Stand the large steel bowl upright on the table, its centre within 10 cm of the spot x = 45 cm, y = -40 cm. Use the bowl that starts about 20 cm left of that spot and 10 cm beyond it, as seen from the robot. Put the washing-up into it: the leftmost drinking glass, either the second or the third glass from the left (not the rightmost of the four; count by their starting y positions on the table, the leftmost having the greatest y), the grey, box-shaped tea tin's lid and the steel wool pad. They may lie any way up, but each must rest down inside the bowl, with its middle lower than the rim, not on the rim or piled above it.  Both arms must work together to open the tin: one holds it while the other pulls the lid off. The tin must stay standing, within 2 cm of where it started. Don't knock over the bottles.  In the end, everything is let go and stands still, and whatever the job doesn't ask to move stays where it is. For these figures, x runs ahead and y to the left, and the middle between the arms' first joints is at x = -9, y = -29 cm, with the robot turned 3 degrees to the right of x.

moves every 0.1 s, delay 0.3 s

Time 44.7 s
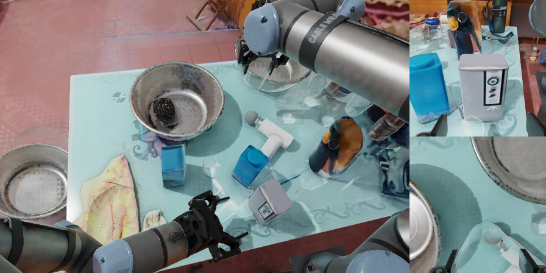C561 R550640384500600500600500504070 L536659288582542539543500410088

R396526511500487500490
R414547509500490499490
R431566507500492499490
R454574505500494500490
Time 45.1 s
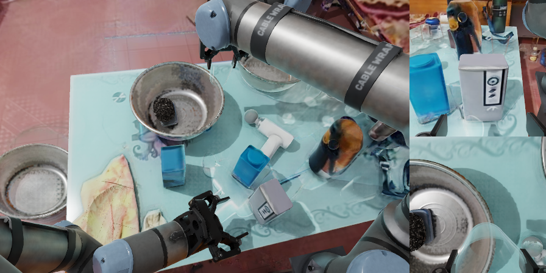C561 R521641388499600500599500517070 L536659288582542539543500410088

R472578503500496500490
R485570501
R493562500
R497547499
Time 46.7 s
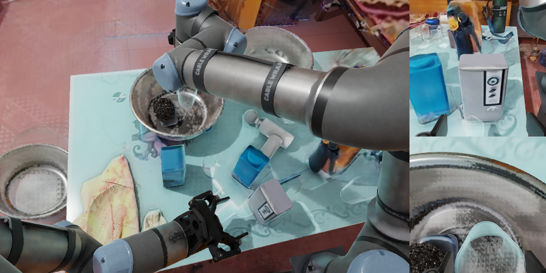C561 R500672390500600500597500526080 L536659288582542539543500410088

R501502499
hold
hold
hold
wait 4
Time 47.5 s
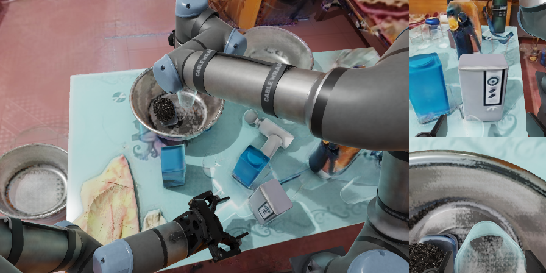C561 R500673390500600500597500526080 L536659288582542539543500410088

hold
R499490500
R499482500
R503463501500500500508
R507446502500499500508
R534449508500495500508
R560455513500490500508
R584470518500486500500
R600482520500484500500
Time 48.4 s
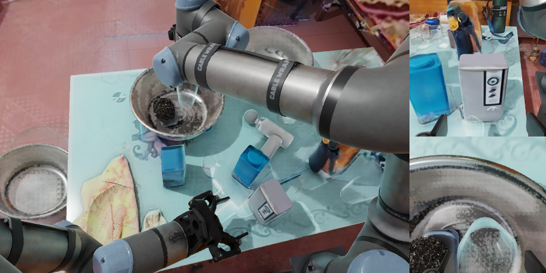C561 R501666390500600500597500526084 L536659288582542539543500410088

R609491521499482500500
R613496521499482500500
R614498522500481500500
R615499522500481500500
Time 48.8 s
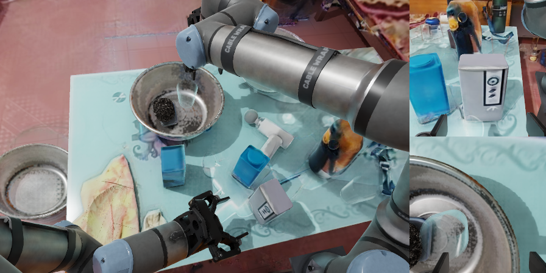C561 R518658394500600500593500536088 L536659288582542539543500410088

R615499522500481500500
R616499522500481500500
R616499522500481500500
R616499522500481500500
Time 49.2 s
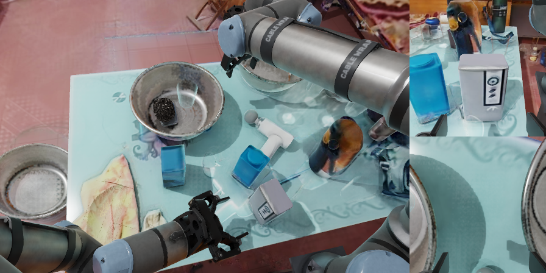C561 R545657400500600500587500550088 L536659288582542539543500410088

R616500522500481500500
R616500522500481500500
R613500522500482500500
R609501521500483500500
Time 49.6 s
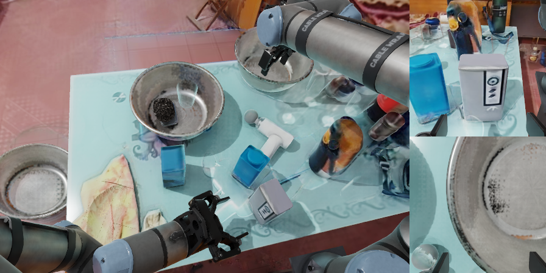C561 R573657405500600500578500563088 L536659288582542539543500410088

R597501519500485500500
R586501516500486500500
R568502513499489500500
R553502510499491500500
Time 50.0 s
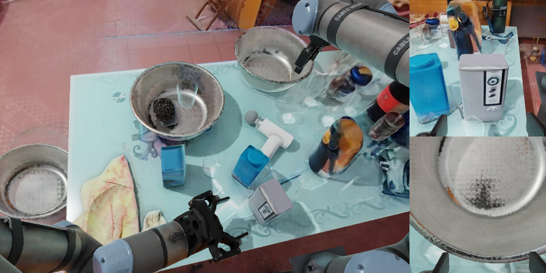C561 R600656411500600500567500574088 L536659288582542539543500410088

R535502506499495500500
R521501504499497500500
R511501502
R505501501
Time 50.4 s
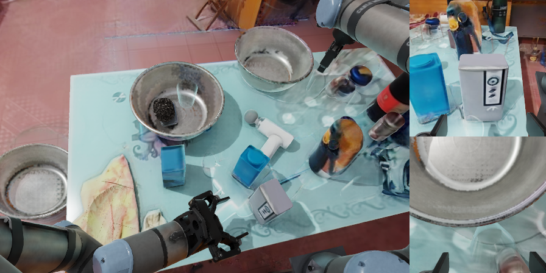C561 R618656414500600500559500580088 L536659288582542539543500410088

R503501500
R502502500
hold
hold
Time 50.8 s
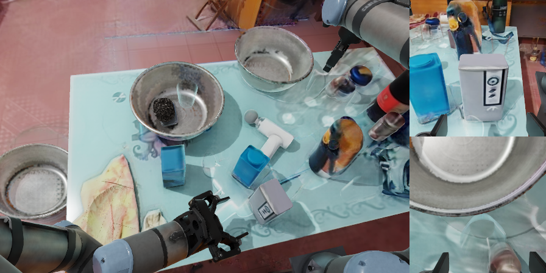C561 R621656415500600500558500582088 L536659288582542539543500410088

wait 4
R498508499
R497515497
R497531496
R497544496
R497548497
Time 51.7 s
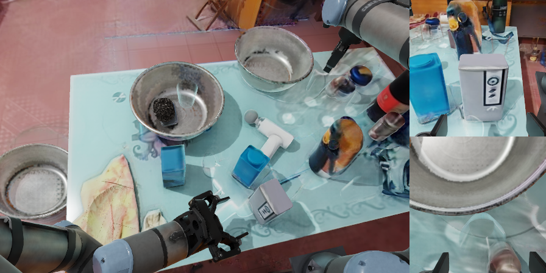C561 R622657415500600499558501582088 L536659288582542539543500410088

R498547498
R498539498
R499531499
R499520499
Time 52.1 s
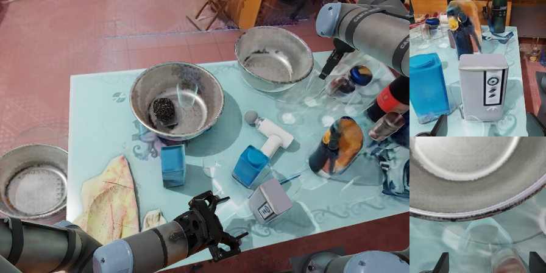C561 R621666414500600499558501582088 L536659288582542539543500410088

R499512499
R499506499
R499502499
R499500500500500500460
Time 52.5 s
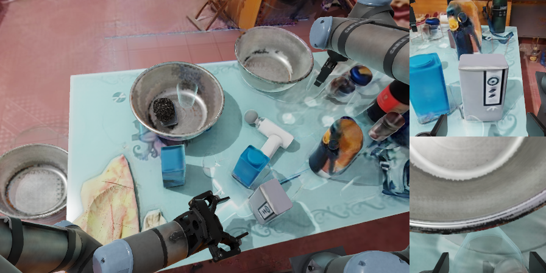C561 R621674414500600499558501582088 L536659288582542539543500410088

R499500500500500500460
R499500500501500500460
hold
R499500500501500500460
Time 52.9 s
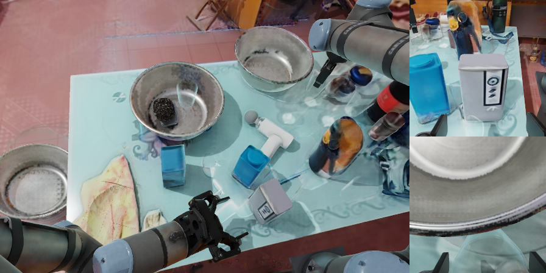C561 R621675414500600499558501582088 L536659288582542539543500410088

R500499499500500500460
R500499499500500500460
R500499499500500500460
hold
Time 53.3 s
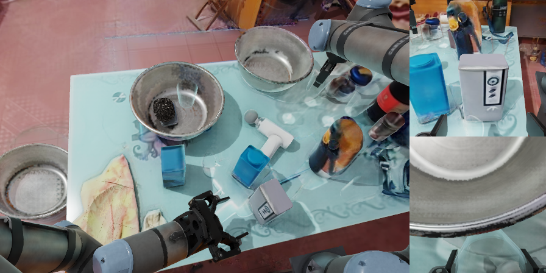C561 R621675414500600500558500582070 L536659288582542539543500410088

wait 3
R500493499
R500486499
R500475499
R500465501
R500464501
R500466501
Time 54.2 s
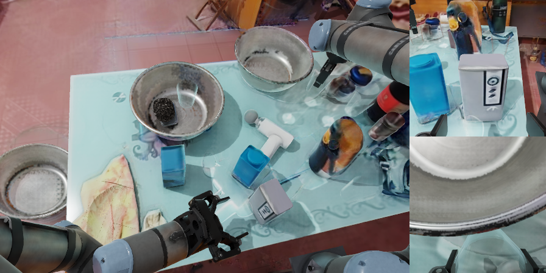C561 R621674414500600500558500582070 L536659288582542539543500410088

R500475501
R500482501
R500489501
R500492501
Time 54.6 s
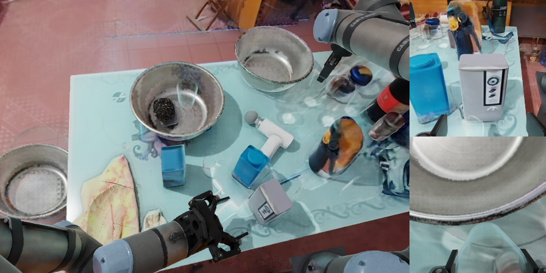C561 R621667414500600500558500582070 L536659288582542539543500410088

R500495501
R500495501
R500496501
R500496500
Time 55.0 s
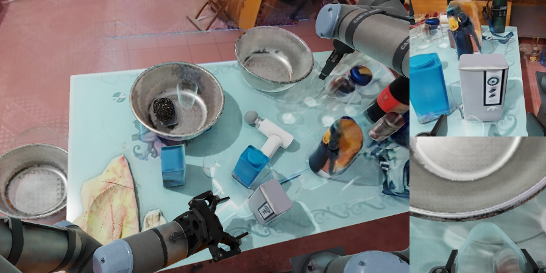C561 R621665414500600500558500582070 L536659288582542539543500410088

R500496500
R500496500
R500496500
R500497500
R500497500
R500498500
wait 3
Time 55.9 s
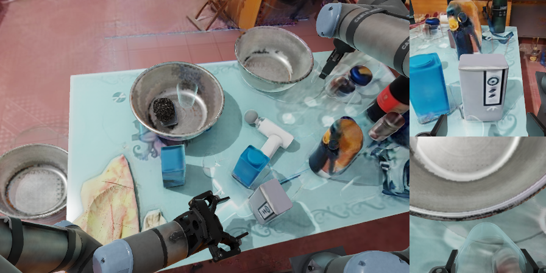C561 R621664414500600500558500582070 L536659288582542539543500410088

R500491500
R500483500
R500464501
R500448501
R499427501
R499411500
R481416487500503500490
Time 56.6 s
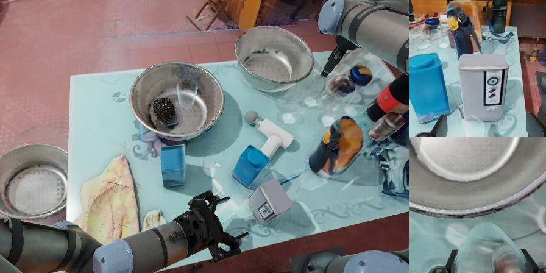C561 R621660414500600500558500582070 L536659288582542539543500410088

R463425473500507500490
R442448458500511500490
R427467446500514500490
R417483439500516500490
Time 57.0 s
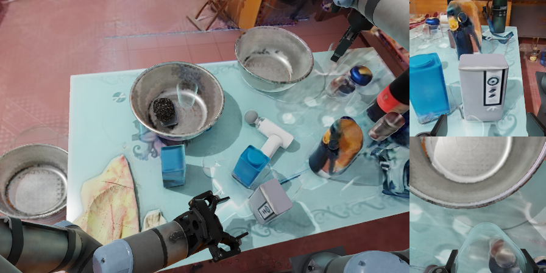C561 R620641413500600500559500581070 L536659288582542539543500410088

R411493436500517500490
R407498438500517500490
R404500440500518500490
R401501445500518500490
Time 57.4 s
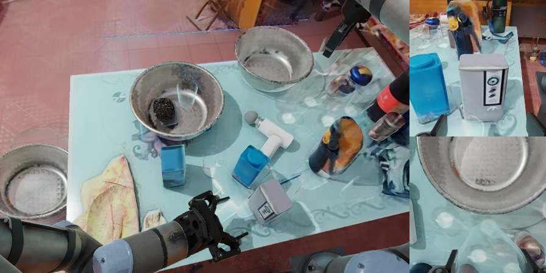C561 R604631401500600500567500574070 L536659288582542539543500410088

R398501449500518500490
R395501455500518500490
R393501460500519500490
R391501466500519500490
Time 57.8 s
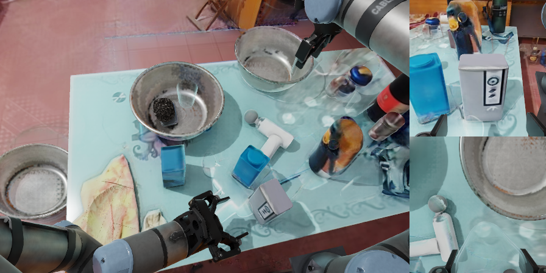C561 R584630389500600500576500565070 L536659288582542539543500410088

R389500472500519500490
R387500477500518500490
R386501483500518500490
R385502485500518500490
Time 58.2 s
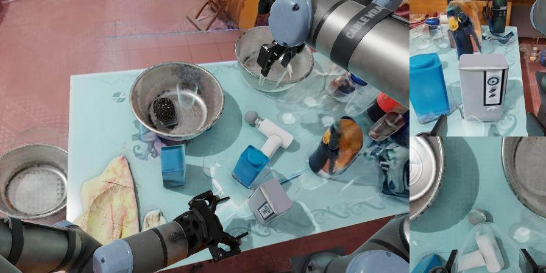C561 R555630377500600500586500551070 L536659288582542539543500410088

R385503488500518500490
R403527490500515500490
R422551492500512500490
R448576495500508500490
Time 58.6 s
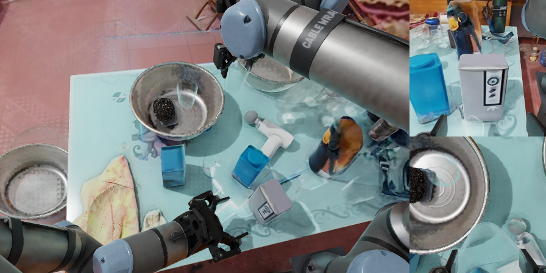C561 R528630372500600500593500537070 L536659288582542539543500410088

R469593497500505500490
R484596498
R493593499
R497580499
